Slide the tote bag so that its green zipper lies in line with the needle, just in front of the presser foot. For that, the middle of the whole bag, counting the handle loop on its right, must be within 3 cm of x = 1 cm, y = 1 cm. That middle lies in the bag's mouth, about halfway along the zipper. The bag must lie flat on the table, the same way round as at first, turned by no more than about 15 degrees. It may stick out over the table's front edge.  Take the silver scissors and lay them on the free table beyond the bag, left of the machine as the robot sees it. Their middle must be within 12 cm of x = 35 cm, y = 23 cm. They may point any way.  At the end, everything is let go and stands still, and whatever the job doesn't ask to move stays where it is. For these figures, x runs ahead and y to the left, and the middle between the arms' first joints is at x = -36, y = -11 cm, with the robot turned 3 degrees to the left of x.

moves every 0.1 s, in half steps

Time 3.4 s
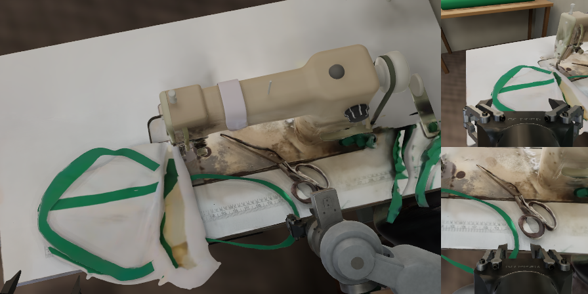C571 R541783315489590542596499526042e635722253 L426745280505558581600502492102e456697135

R492528508498504500500e496494532
R492522506e500488541
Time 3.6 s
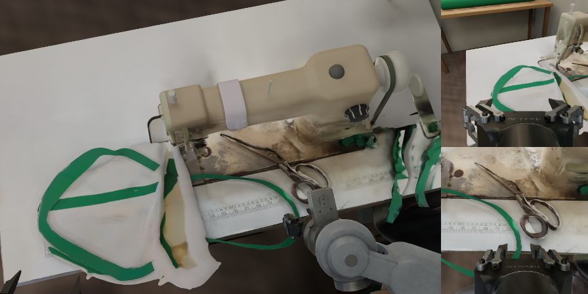C571 R540786315490590542597500525042e635721256 L426745280505558581600502492102e456697135

R497518505
R500516502
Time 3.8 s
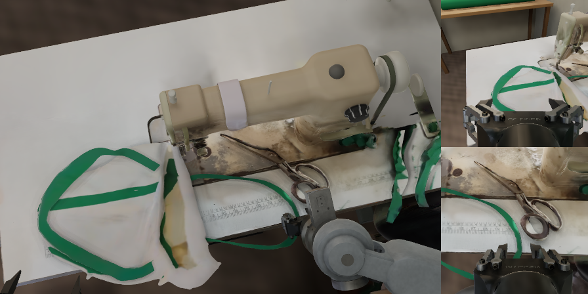C571 R540788316490590542597499525042e635720258 L426745280505558581600502492102e456697135

R500516502e504486526
R498516501e504484532
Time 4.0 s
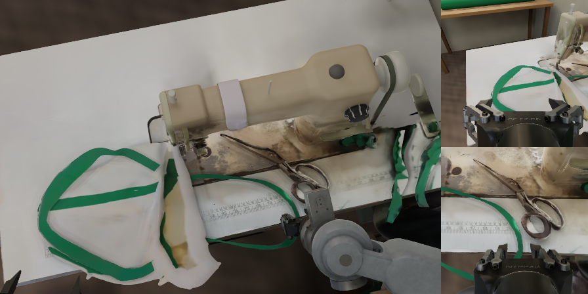C571 R539789316490590542597500524042e635719260 L426745280505558581600502492102e456697135

R501514504
R500510500
